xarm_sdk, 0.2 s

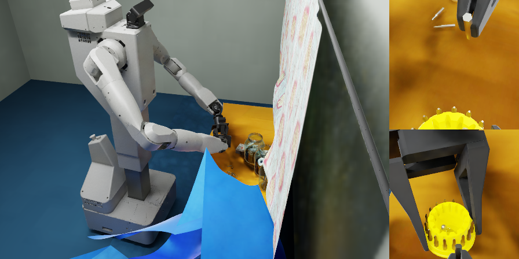R 536 109 123, -15 89 -43, 99 16 0, 3. L 521 163 75, 40 -77 -51, -89 -46 0, 45. Base. Camera 886 -1493 1303, -26 78 -56, 95 31 0
right.set_servo_cartesian([535.6, 109.1, 123.3, 179.7, -64.7, 99.6])
right.set_gripper_position(29)
left.set_servo_cartesian([520.6, 163.4, 75.2, 179.9, -59.7, -62.6])
left.set_gripper_position(425)
base.move(0.0, 0.0, 0.0)

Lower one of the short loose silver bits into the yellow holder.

right.set_servo_cartesian([529.1, 131.1, 122.5, 179.8, -64.9, 99.8])
right.set_gripper_position(0)
left.set_servo_cartesian([520.6, 163.3, 75.2, 179.8, -59.7, -62.4])
left.set_gripper_position(333)
